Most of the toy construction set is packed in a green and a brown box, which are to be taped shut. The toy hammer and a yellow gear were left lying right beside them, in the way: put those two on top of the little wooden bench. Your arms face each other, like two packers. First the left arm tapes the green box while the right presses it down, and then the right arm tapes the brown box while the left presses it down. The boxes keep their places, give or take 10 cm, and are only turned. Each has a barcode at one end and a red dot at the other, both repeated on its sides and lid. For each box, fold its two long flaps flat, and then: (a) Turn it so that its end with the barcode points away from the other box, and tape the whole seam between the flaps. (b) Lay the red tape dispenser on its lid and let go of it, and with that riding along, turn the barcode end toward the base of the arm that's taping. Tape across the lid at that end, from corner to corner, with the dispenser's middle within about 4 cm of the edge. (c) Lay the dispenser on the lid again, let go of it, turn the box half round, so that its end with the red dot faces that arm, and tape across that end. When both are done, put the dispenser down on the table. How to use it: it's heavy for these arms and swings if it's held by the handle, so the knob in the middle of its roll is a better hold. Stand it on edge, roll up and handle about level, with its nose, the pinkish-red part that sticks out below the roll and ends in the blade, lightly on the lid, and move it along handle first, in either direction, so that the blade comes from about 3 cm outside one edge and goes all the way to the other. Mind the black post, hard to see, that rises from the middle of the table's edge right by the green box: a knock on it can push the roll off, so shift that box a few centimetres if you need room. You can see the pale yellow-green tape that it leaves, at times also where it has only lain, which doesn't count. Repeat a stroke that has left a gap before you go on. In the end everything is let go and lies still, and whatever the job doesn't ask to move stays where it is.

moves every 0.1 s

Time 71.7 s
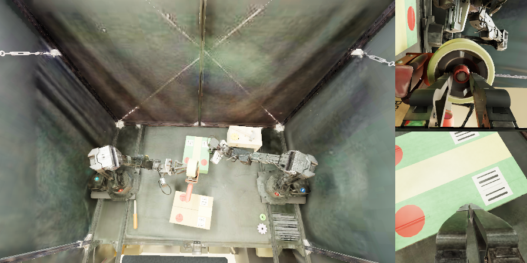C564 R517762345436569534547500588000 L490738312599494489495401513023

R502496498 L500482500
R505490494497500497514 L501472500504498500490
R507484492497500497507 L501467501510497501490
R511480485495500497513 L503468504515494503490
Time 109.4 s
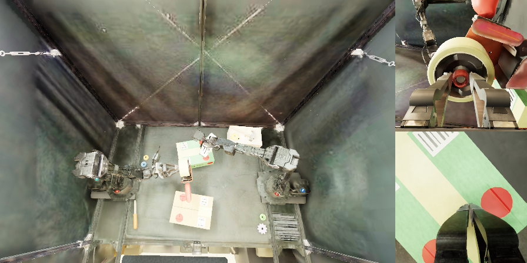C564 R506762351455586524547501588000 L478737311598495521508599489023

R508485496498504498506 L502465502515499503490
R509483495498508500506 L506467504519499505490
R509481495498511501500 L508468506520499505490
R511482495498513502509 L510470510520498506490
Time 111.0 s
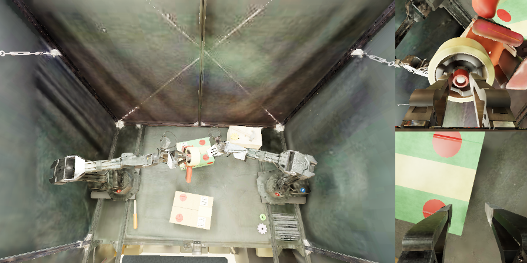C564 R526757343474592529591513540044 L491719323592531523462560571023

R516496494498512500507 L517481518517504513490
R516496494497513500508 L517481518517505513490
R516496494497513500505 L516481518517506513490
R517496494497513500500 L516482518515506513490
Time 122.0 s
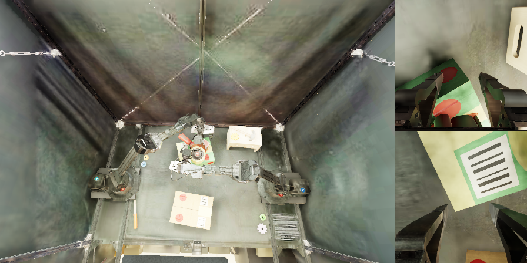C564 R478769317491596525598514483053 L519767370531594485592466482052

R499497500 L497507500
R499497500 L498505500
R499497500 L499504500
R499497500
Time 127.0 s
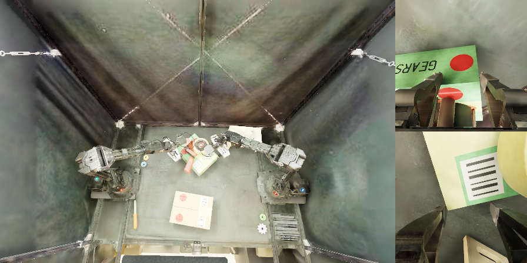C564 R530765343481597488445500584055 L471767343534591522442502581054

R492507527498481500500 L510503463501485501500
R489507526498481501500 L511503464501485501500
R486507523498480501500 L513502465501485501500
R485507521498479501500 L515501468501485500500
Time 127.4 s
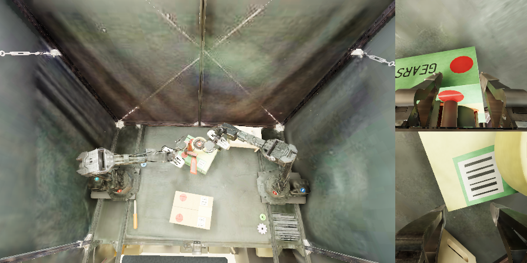C564 R529765351484597484428500569055 L472767335527592529425501566054

R484508519498478500500 L519501471501484500500
R484508519498479500500 L520500473501483500500
R482508517498478500500 L522500475502483500500
R480508516497478500500 L523499476502483500500
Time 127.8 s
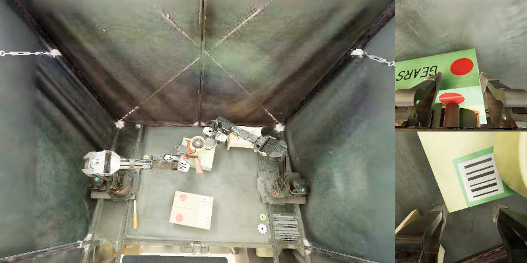C564 R525765360491598480410500544055 L476768326516592535408500540055

R478508513497478500500 L524499478501483500500
R477509511497478501500 L524499480501482500500
R475508509498477501500 L525499482501481500500
R475509507499479501500 L525499483501482500500
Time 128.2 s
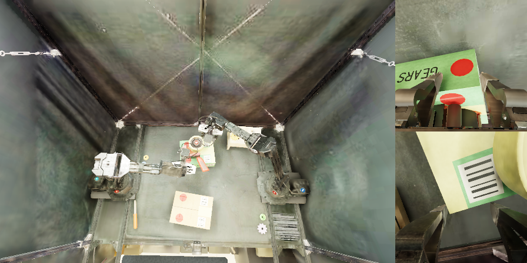C564 R520765367496598479402500519055 L482767320505592538401500515055

R480508500499485501500 L519499488501489500500
R481508497499486501500 L517499490501491500500
R480508496499486502500 L516500491501491500500
R480509495499487502500 L516500492501491499500
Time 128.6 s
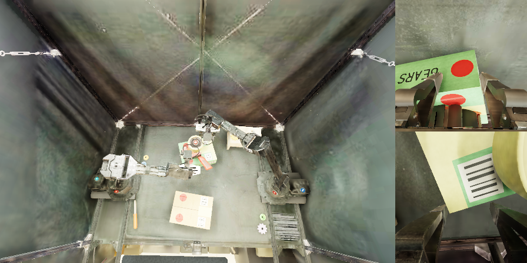C564 R517765370498598480400499506055 L485767318499592539400499501055

R484509492499491501500 L513500494502495499500
R488508491498495501500 L506500495502500500500
R492508491497498500500 L502500496
R495509493497500500500 L499500496501504500500
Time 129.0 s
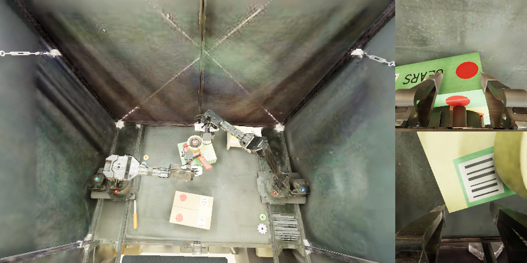C564 R515765370499598480400499501055 L488767316498592539400500496055

R497508494496502500500 L497500495501506500500
R500508495496503499500 L494500494502507500500
R500508495496503499500 L494499495502506500500
R500508496497502500500 L496498497502504500500
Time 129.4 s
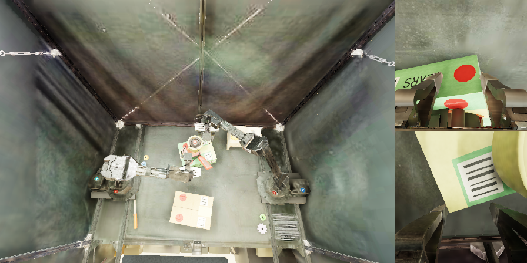C564 R515765370498598480400499503055 L487768314500592539400500500055

R499508495497501500500 L498498499502503501500
R499507495497500500500 L499498499502503501500
R499506496 L500498499502503500500
R498506495 L500498499
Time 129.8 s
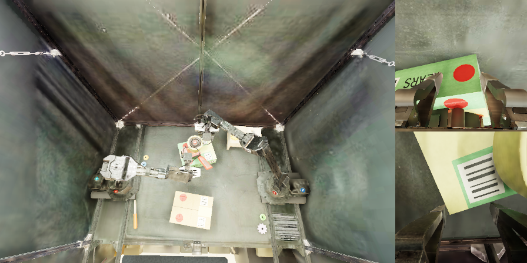C564 R515766370498598479400498504055 L486768314501592539400500502055

R499506496
R499506496
R499506497
R499504498
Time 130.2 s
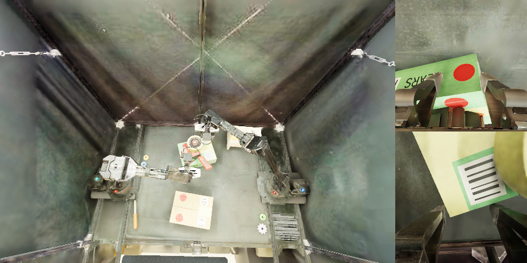C564 R516767370498597477400499504055 L486767314501592540400500503055

R499502498
hold
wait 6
R500492500 L500495500
R500484501 L500489500
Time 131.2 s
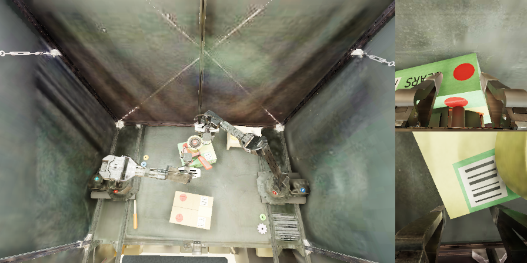C564 R516767369498597477400499504055 L486767314501591540400500503055

R500476502500504501500 L500482499
R501472504500508502500 L501476499499499500500
R502476505500514503500 L503473499498497499500
R502476507500519505500 L504472500497495498500
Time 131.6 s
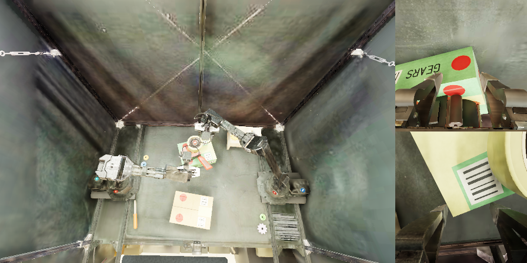C564 R516764368497597474401501514055 L485760314500592539400499502055

R502477507501522506500 L504474503496494498500
R504479508500523506500 L505474506495493497500
R505481509500523505500 L506475511495492497500
R508482511500523505500 L506476513495491497500
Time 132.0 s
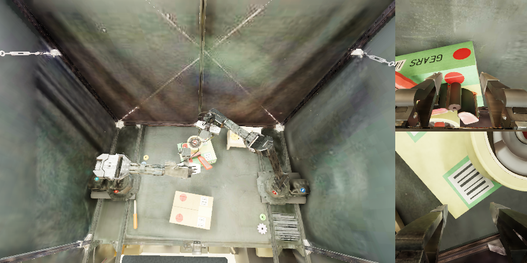C564 R515761368488596475406497535055 L485753314499594535400500497055

R509484512501524505495 L507478516495491497500
R509484512501524505495 L507480518495492497500
R508485511500524505488 L508482521495492497495
R509485511500523505490 L509485523495492497495
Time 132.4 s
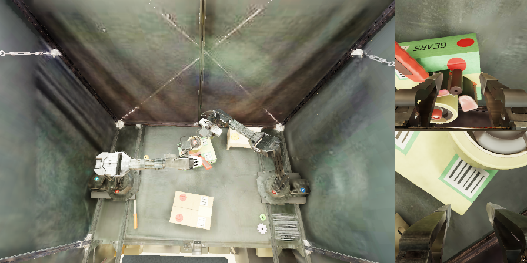C564 R517760368477595478421495562044 L487746320498596529401502487052

R509486511500523505485 L509488524495492498495
R510486512500524505490 L509492524494492499500
R510487512500524505486 L509493524494492499500
R510487512501524505490 L509493524495492499500
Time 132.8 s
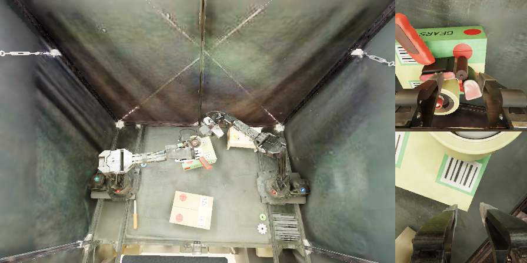C564 R518759369470594482438495578029 L489743326498597523402503479049

R509488512501524505485 L508493524495492498495
R509489511500524505490 L509493524495492498495
R509489511500524505488 L509493525495492498494
R510489512500524505493 L509493525495492499500
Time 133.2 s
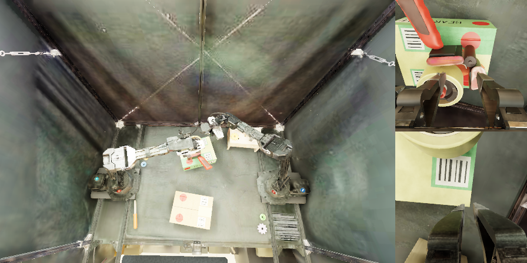C564 R520759370462592491464495593008 L492739334498599517405503470043

R510489513501524505490 L508493525495492499500
R511490512501523505494 L508492525495492498500
R510491512501523505500 L508492525494492498500
R510491513500524505500 L508493525494492498500
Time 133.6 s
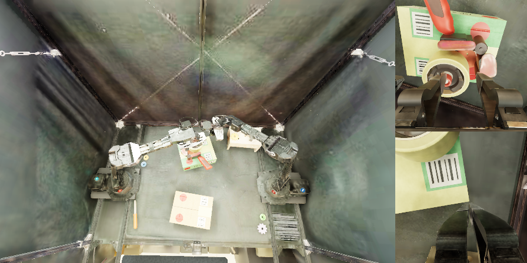C564 R522758371458591500490496599000 L494737342498599511408502461043

R510491512500524505500 L508495526495492498500
R510491512500524505500 L508496526495492498500
R511491513501524504500 L508499524495493498500
R510492512501522504500 L507502522495493498500
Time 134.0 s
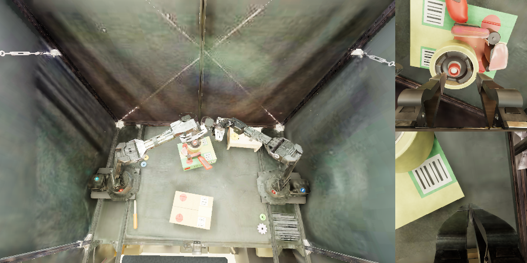C564 R524758372455589510519499598000 L496736349499600505411501454043

R508491511502515503500 L505503516497494499500
R507492510502513503500 L504506511497495499500
R506492509502512502500 L504508507497495498500
R505492508502512502500 L504510507497495498500
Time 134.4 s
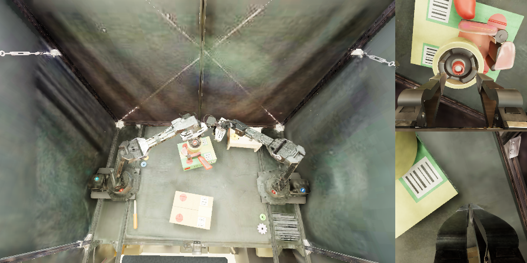C564 R526759373456588516534500594000 L497737352500600502413500450043

R504492507502510502500 L502510507498496499500
R504491507502509503500 L501511506498496499500
R504491508502509503500 L500513505498497500500
R505491508502509502500 L500513505498497500500
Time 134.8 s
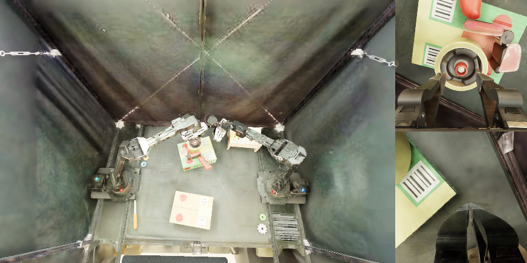C564 R527759373456588520544501590000 L498739353501600500414501448043

R505492508502507502500 L500511504
R503492507502504502500 L499508503
R502492507503502501500 L499507503
R502492507502502501500 L499505503
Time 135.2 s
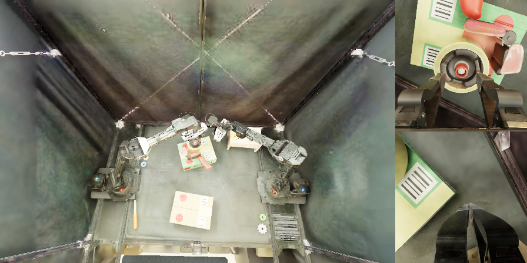C564 R527759374457588521547502588000 L498741353501600500415501448042

R502492507502501501500 L499505503
R502491508502502502500 L499505503
R502491507502501502500 L499504503
R502494506 L499504503
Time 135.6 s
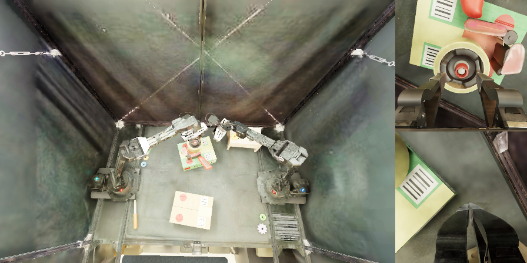C564 R527757374456587522547501588000 L498741353501600500415501447042

R502497505 L500502502
R501498503
hold
hold
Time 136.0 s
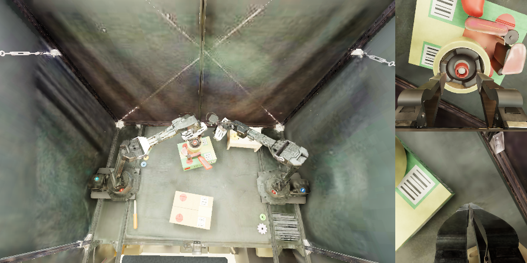C564 R528757375456587523547501588000 L498742353501600499415500447042

hold
hold
L499502500
L498505500
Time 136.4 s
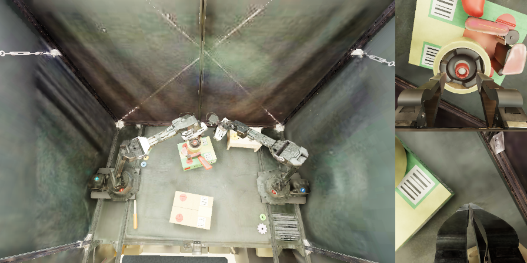C564 R528757375456587523547501588000 L498743353501600499416500447042

L498509500
L498509500
L498508500500500500494
L498507499500500500494
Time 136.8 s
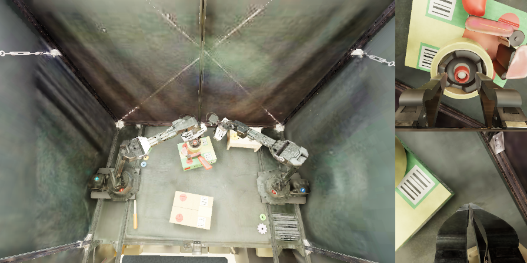C564 R528757375456587523547501588000 L497747354500600499416500446039

L498506499
L499505499
L499505499500500500494
L499505499500500500494
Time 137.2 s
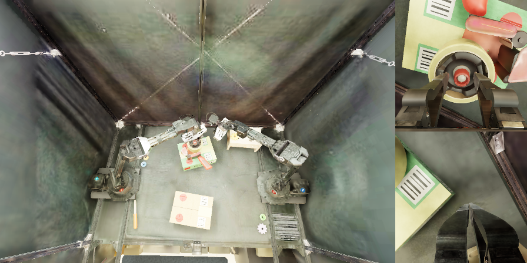C564 R528757375456587523547501588000 L497749354500600499416500446036

L499505499
L498503499
L498502499
L498502499
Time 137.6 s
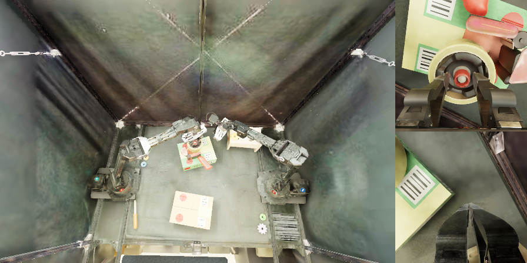C564 R528757375456587523547501588000 L498750354501600499416500446032

L498502499
L498502499
L498501499
L499501499500500500468
L499501499500500500468
L499501499500500501477
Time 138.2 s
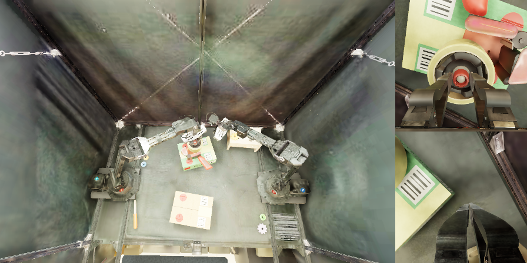C564 R528757375456587523547501588000 L497750354501600499416501446024

L500501500500500500477
L499501500500500501477
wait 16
R499501500 L500493500504500503490
R498500499 L499485501508500505490
R497501497 L500476501514500505490
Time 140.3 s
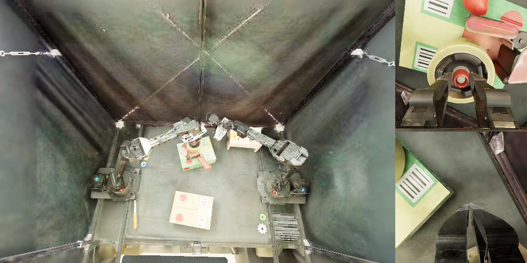C564 R528756375456587523547501588000 L496749353494600504417497445024

R496500496 L502467502518501504490
R496500495 L506464503520501495490
R494500494 L507462504521501488490
R493500493 L507460505521501481490
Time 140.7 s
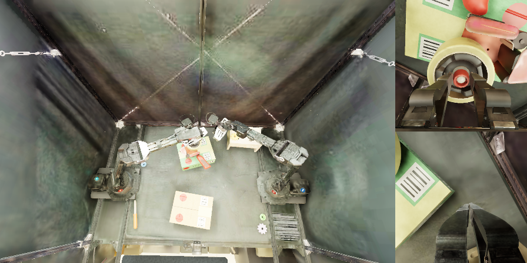C564 R527756374456587523548501588000 L495745354493597524417508445024

R493501493 L506458503521502479490
R494501493 L506458501519503478490
R494500493 L507459499517505477490
R493500493 L506460499513507475490
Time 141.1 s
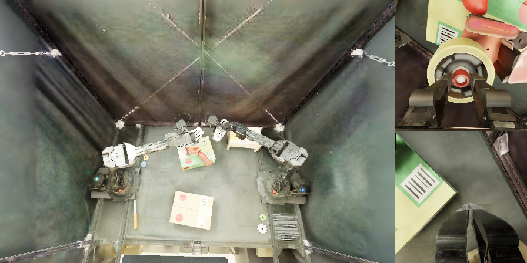C564 R526756373456587523548501588000 L495739355512590542420534450024

R493500493 L504460501510509474490
R494501493 L502461502507510474490
R494500493 L500462505506511473490
R494500493 L496464508507510474490
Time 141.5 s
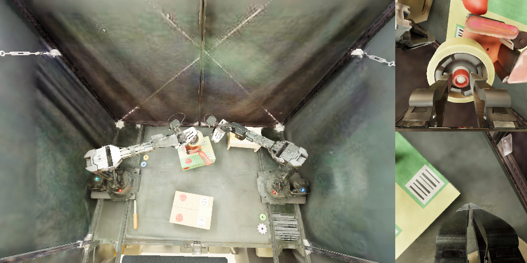C564 R524756372456587523548501588000 L495734355534583544425552460024

R494500492 L494465508508510474490
R494500493 L491467507511508475490
R494500493 L489468508514507474490
R494500493 L486470509515506474490
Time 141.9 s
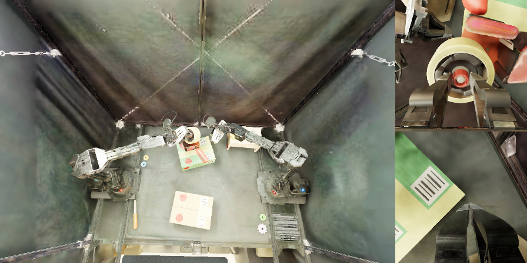C564 R523756371456587523548501588000 L490730358556568547436572472024

R493500493 L485472509515506475490
R494501493 L482473510515506475490
R494501493 L482474510514507474490
R488500487 L480475510513508474490
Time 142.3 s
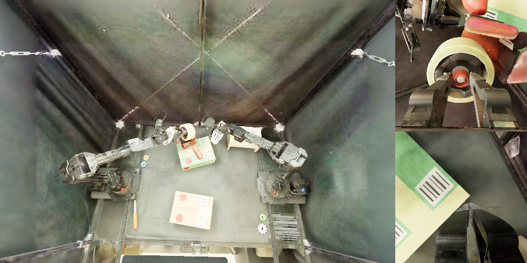C564 R522756369456587523548501588000 L481729362574543552457589487024

R482500480 L479475509512509474490
R473500472 L480478508510509476490
R469502468 L481481507507508477490
R471503469 L485483505505508480490
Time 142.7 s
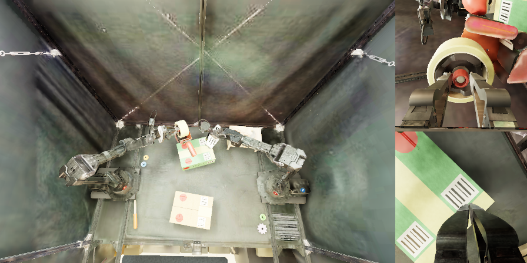C564 R514755361455586523549502587000 L473727366585521548478597498024

R473511471 L486491506502509480490
R477517475 L487497505499510480490
R483516482 L491495505499508484490
R490517489 L494497503497509484490
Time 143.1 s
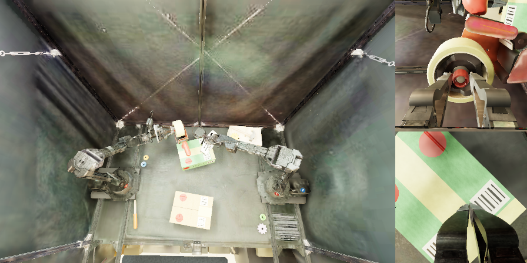C564 R507757353455586523548501588000 L469730367592508539493600496024

R496518495 L497501502496510483490
R499516497 L498497502497508485490
R501517496 L498495503499505488490
R503517494500500497500 L500493504501503490490
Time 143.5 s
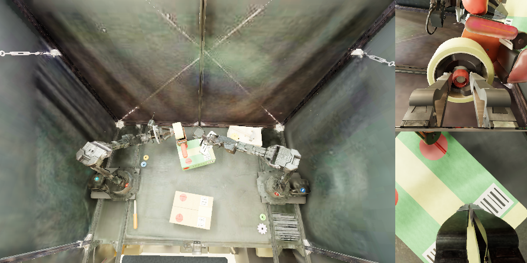C564 R505759353454585524548501588000 L468735366595501530503599488024

R504518494499500497500 L501493505501503491490
R504517493499499497500 L501491505502502491490
R503516493499499497500 L500487506503501492490
R503516494499499497500 L500486507504500493490
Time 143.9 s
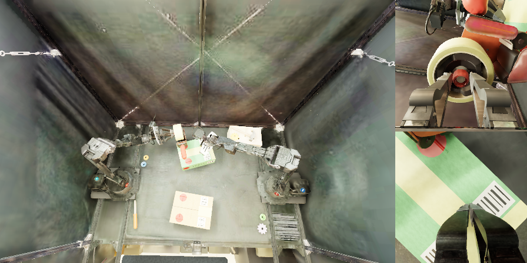C564 R506760353454585525548501587000 L468738366596499527505599485024

R503516493499499497500 L500488507505499494490
R504517493499499497500 L501490507505499494490
R504516493499499497500 L501488507504499494490
R503514494499499497500 L501488507504499495490
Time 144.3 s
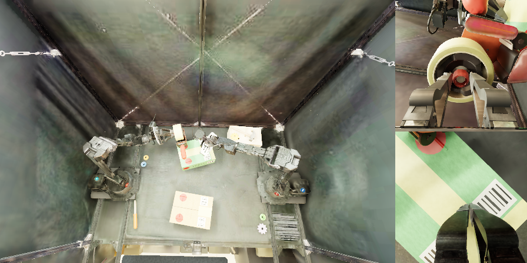C564 R506761353454585525548500588000 L468739366596497527507599486024

R503514494499499497500 L501487506504499496490
R503513495499499497500 L501488506504499496490
R503513495499499497500 L501487506504499496490
R503513494499499497500 L501488506504499496490
R502510495 L501488505503499496490
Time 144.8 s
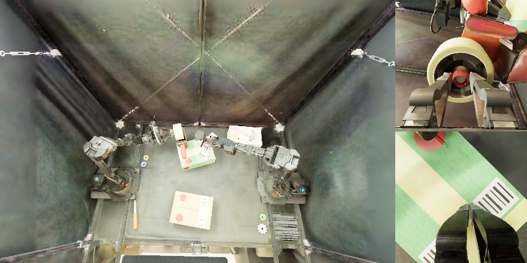C564 R507762353455586525548500588000 L468738367596496527508599488024

R502509495 L500490504502499497490
R501508496 L500493503
R502508496 L500495501
R502507496 L500497500
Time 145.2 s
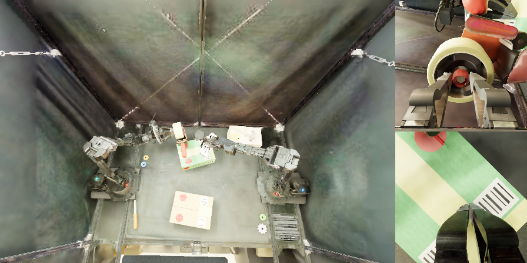C564 R506762353455586525548500588000 L468736368596494528510599489024

R501507496 L500497500
R501506497 L500498500
R502507496 L500498499
R502507496 L500498500
R501506497 L500498500
R501506497
R502507496
R502507496
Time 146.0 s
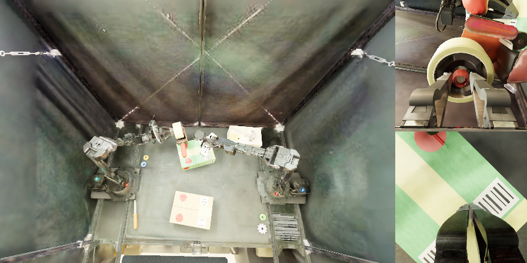C564 R506762353455586525548500588000 L468736368596493528510599489024

R501506497
R501506497
R502507496 L499503499
R502507496 L499506498
R501506497 L498510496
R501506497 L497515495
R502507496 L500518485
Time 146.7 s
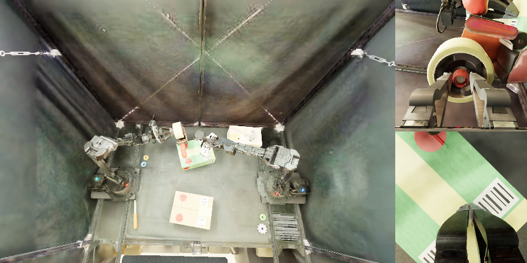C564 R506762353455586525548500588000 L468736367596491528511599492024

R502507496 L502518476497500501490
R501506497 L507515464496501501490
R501506497 L511513455496502501490
R502507496 L510509457497502501490
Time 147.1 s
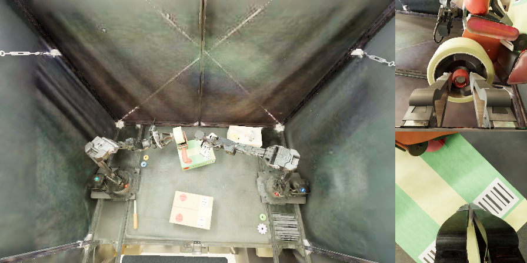C564 R506762353455586525548500588000 L470738359595490530512599492024

R502507496 L510510455497503502490
R501506497 L509510453497502502490
R501506497 L508511457497502502490
R502507496 L509511455497502502490
